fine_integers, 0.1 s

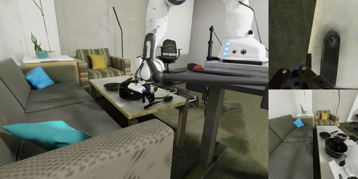R 407 220 31, 0 -18 -98, 100 -6 1, 71. Camera -296 935 449, 73 -62 -30, -64 -76 0
40695,21992,3123,21888,20564,-1911,7095

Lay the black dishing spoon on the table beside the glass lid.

40198,22997,9861,21861,20615,-2116,8800
